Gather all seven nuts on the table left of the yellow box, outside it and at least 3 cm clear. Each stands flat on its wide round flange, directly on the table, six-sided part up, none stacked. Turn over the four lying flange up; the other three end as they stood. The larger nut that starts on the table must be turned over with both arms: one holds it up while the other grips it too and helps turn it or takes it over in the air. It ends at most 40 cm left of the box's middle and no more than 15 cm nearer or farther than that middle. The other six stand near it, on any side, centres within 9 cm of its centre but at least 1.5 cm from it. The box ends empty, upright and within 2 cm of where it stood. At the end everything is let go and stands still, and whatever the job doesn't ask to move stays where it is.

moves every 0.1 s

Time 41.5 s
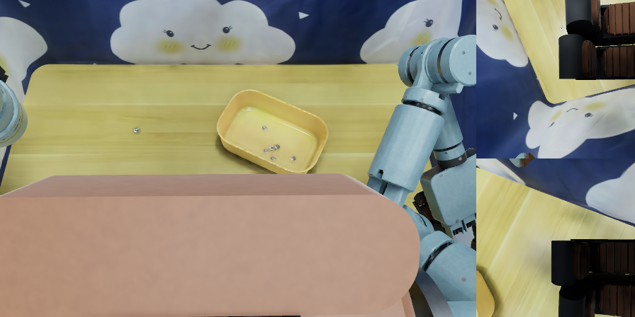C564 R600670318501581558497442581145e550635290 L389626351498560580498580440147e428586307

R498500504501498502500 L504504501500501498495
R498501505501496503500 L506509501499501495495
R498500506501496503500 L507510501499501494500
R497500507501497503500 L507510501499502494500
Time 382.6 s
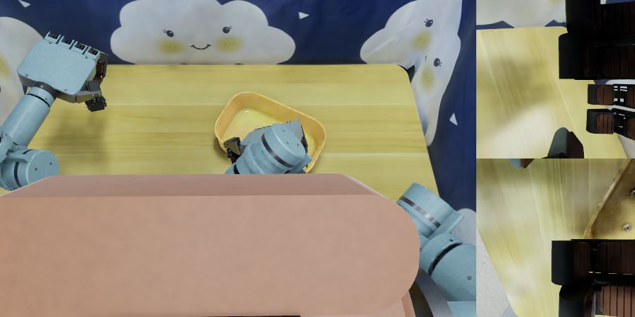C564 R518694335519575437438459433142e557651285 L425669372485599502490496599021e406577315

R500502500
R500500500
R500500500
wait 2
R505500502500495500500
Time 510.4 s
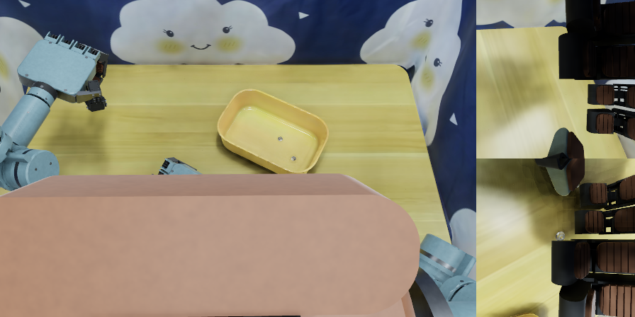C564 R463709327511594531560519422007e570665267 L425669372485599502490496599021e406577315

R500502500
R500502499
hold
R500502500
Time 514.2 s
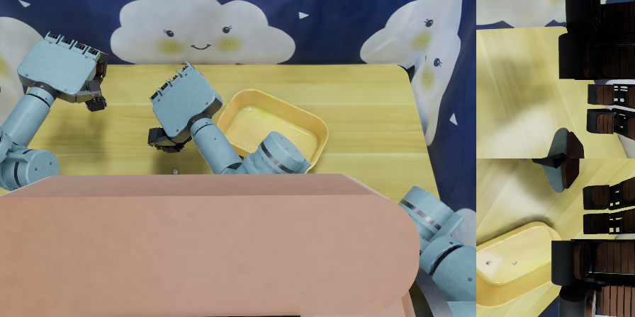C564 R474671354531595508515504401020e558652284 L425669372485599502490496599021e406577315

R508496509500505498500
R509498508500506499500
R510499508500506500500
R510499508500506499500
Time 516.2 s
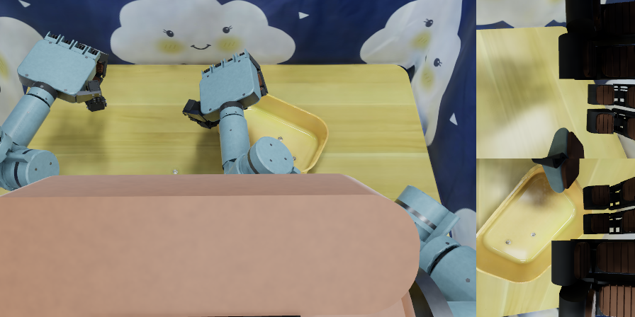C564 R497673366534594500474509404020e556651283 L425669372485599502490496599021e406577315

R511505501501504499500
R513506500501505500500
R512506500502504500500
R512506500502504500500
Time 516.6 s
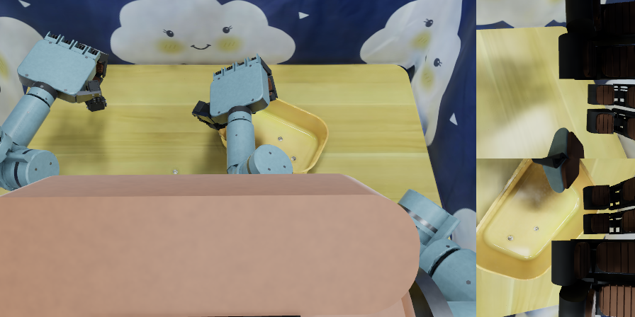C564 R503676367534594500467512406020e557653282 L425669372485599502490496599021e406577315

R512506500501505500500
R513506500501504500500
R512506500502504500500e506503502
R510505500501504500500e504501503
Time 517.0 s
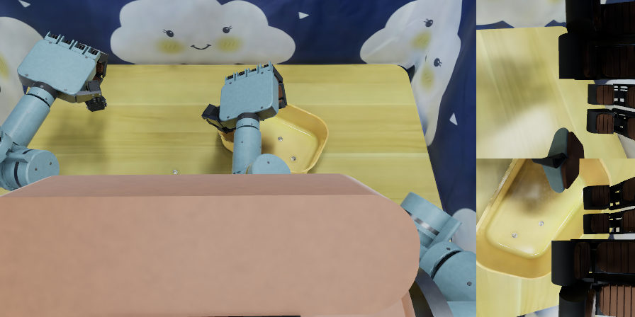C564 R507679366533594499462513408020e559654281 L425669372485599502490496599021e406577315

R509504500501503500500
R511506499502503500500
R512507499502504500500
R512507499501504500500
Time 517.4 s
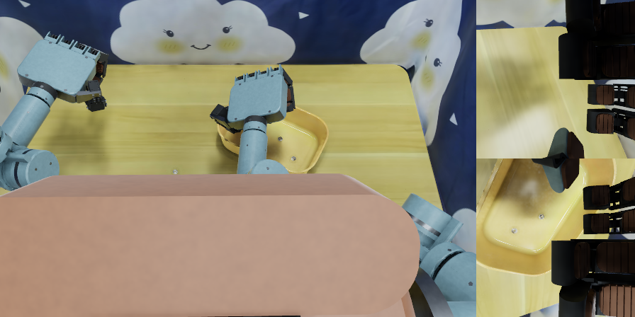C564 R512681367533594500456515411020e560655281 L425669372485599502490496599021e406577315

R513507498501504500500
R512507498502504500500
R512507499502504500500
R510506499501503500500
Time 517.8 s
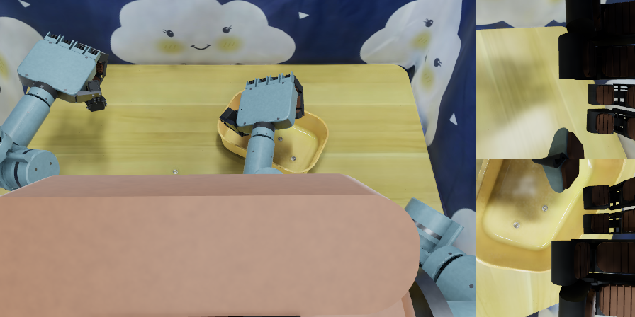C564 R517684366532595500451517415020e562657279 L425669372485599502490496599021e406577315

R508507500501503500500
R508510501501503500500e496501493
R508511501500503500500e495501493
R507513501500504500500
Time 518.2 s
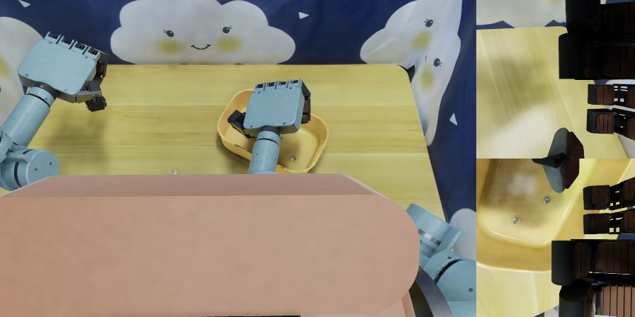C564 R521687367532595500447518417020e561657278 L425669372485599502490496599021e406577315

R507512502500504500500
R507510502500503500500
R507510501501503499500
R505507501
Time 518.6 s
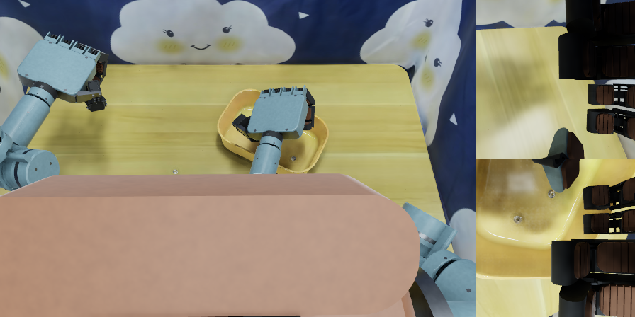C564 R525694367532595498442518421020e559657277 L425669372485599502490496599021e406577315

R501506500
R500509500
R500509500
R501508500
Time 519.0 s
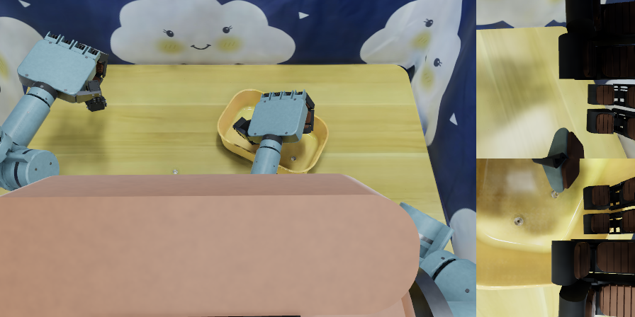C564 R525697367532595498442518421020e558656277 L425669372485599502490496599021e406577315

R500507500e494499494
R500506500e493499494
R500506500
R500506500
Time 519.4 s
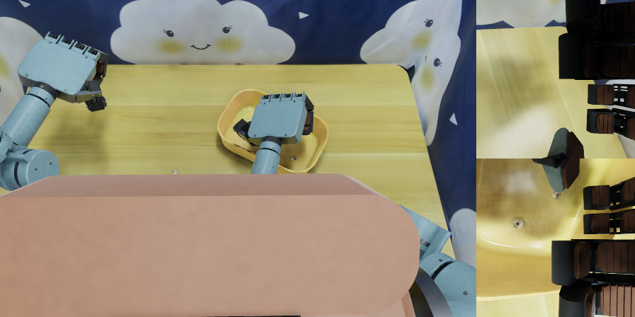C564 R525699368532595499442519421020e556656276 L425669372485599502490496599021e406577315

R500505500
R500504500
R500504500
R500503500
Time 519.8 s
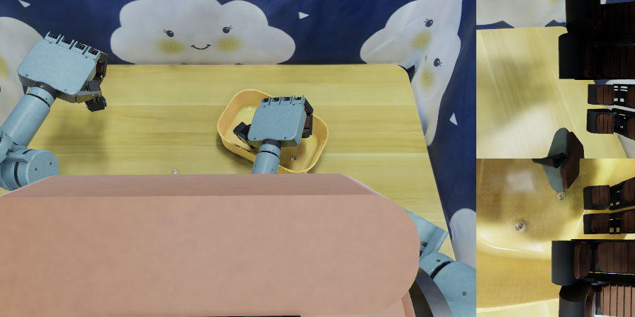C564 R525702367532595498442518421020e555655276 L425669372485599502490496599021e406577315

R500503500
R500503500
R500502500
R500502500
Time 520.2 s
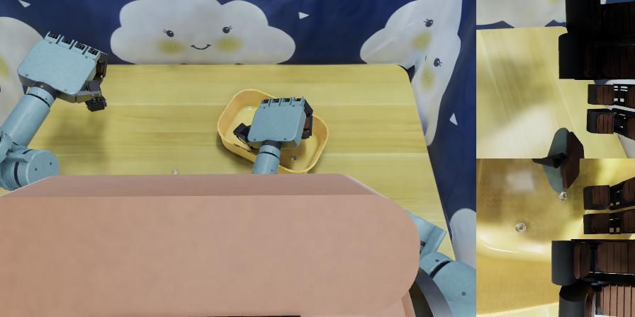C564 R525703367532595498442519421020e555655276 L425669372485599502490496599021e406577315

R500502500
R500502500e495498496
R500502500e495498496
R500502500
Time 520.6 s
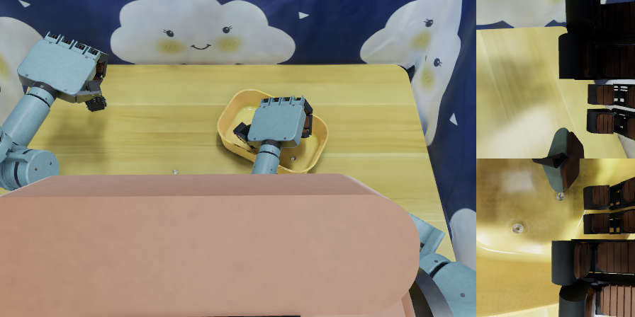C564 R525703368533595499442519421020e553654275 L425669372485599502490496599021e406577315

R500503500
R500502500
R500502500
R500502500
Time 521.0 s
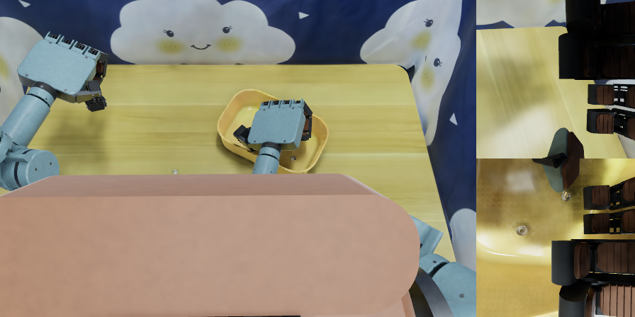C564 R525705367532595499442519421020e553654275 L425669372485599502490496599021e406577315

R500501500
hold
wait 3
R501501500
R501502500
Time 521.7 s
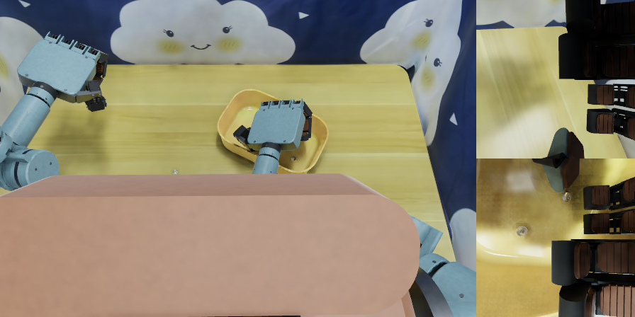C564 R525705367532595499442519421020e552654275 L425669372485599502490496599021e406577315

R502501500
R503501500
R501502499
R502502499
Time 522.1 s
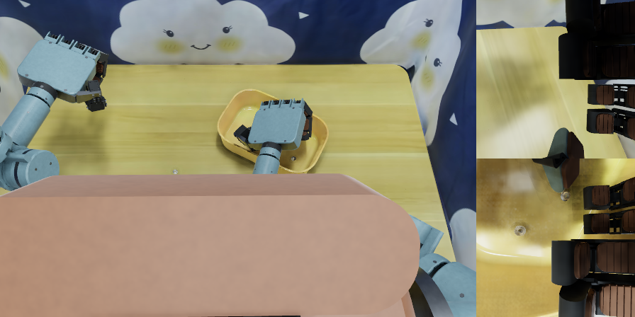C564 R525705368532595499442519421020e553654275 L425669372485599502490496599021e406577315

R502501500
R502501500
R502501500
R503501500
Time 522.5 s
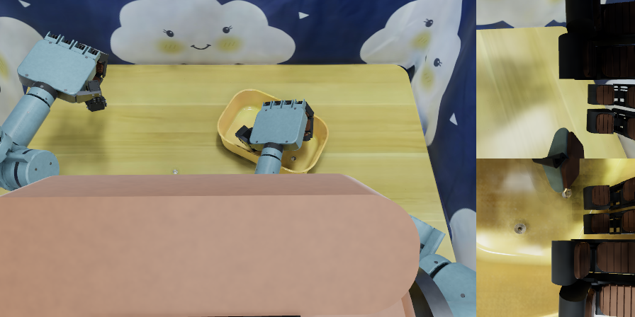C564 R526705368532595499442519421020e554654275 L425669372485599502490496599021e406577315

R502502499
R502502499
R503501500
R503501500499500501500
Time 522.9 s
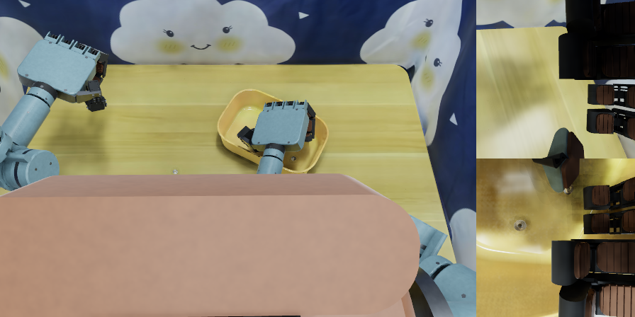C564 R527706368532595499442519421020e555655274 L425669372485599502490496599021e406577315

R502502500
R502502500
hold
R501502500
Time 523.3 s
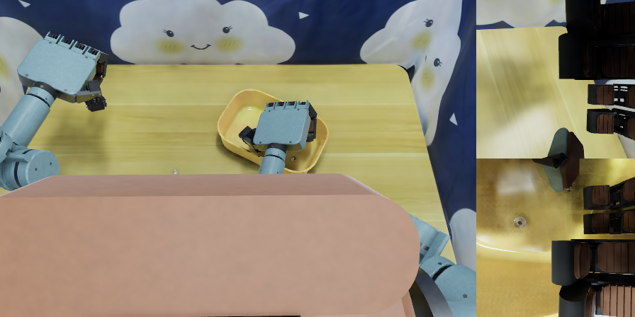C564 R528706368532595498442518421020e556656274 L425669372485599502490496599021e406577315

R500502500
R500502499
R501502500
R501502500
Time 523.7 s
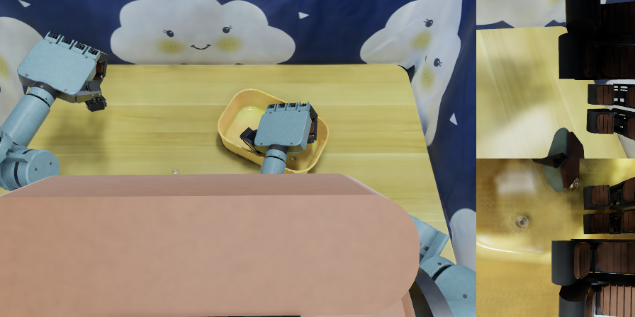C564 R529708367532595498442518421020e556656274 L425669372485599502490496599021e406577315

R500502500
hold
hold
hold
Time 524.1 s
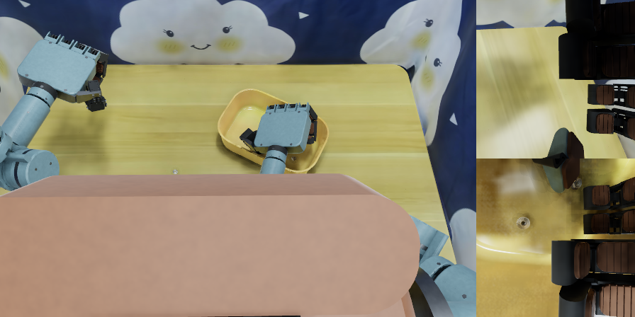C564 R529708367532595498442518421020e556656274 L425669372485599502490496599021e406577315

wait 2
R500501500500500500493
R500502500500500500493
hold
R500501500
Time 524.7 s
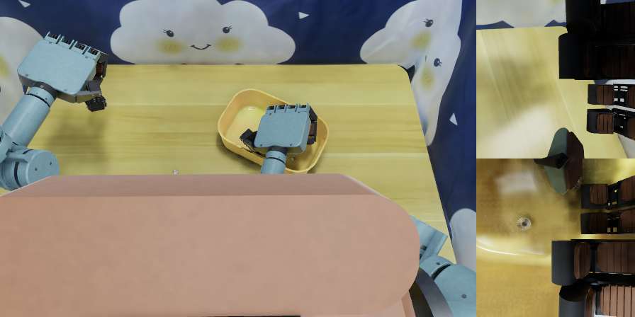C564 R529709367532595498442518421013e555656274 L425669372485599502490496599021e406577315

R500502500
hold
hold
hold
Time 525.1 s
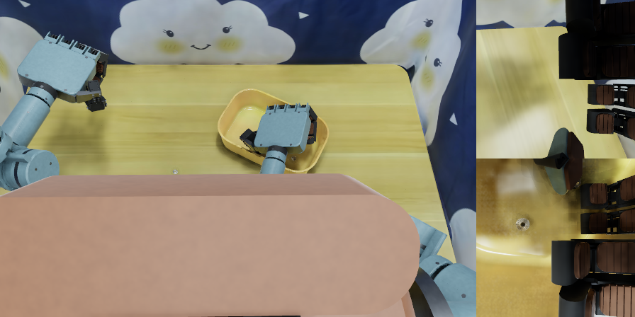C564 R529709367532595498442518421013e555655274 L425669372485599502490496599021e406577315

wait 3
R500501500
R500502500
hold
hold
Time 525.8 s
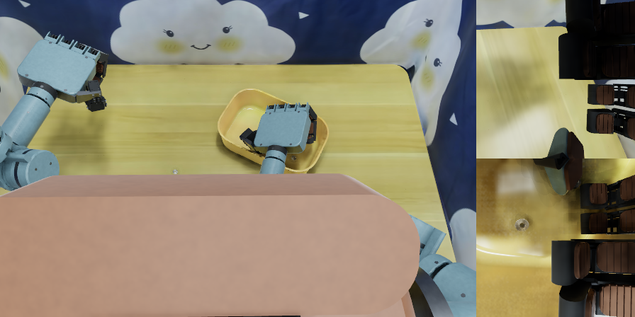C564 R528709368532595498442518421012e554655275 L425669372485599502490496599021e406577315

hold
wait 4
R500501500
hold
hold
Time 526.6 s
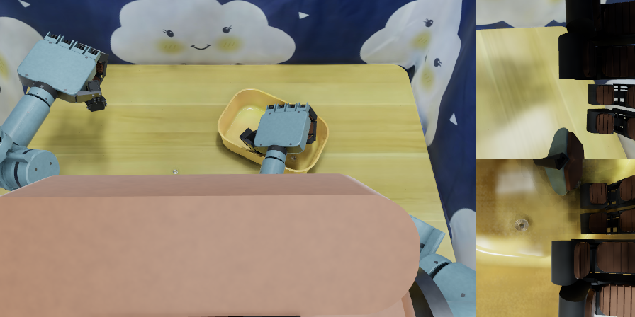C564 R528709368532595499442518421012e554655275 L425669372485599502490496599021e406577315

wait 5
R500501500
R500502500500500500495
R500502500500500500495
hold
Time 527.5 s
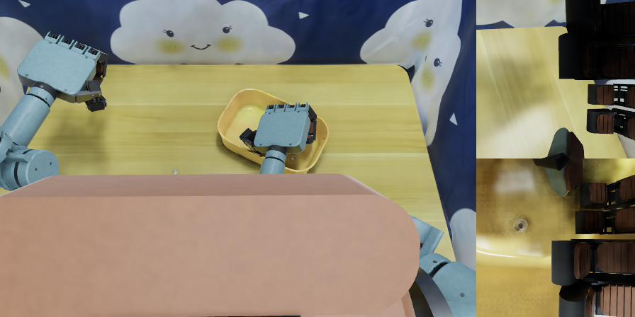C564 R529709368532595499442519421008e554654275 L425669372485599502490496599021e406577315

hold
R500498500
R500494500
R500495499
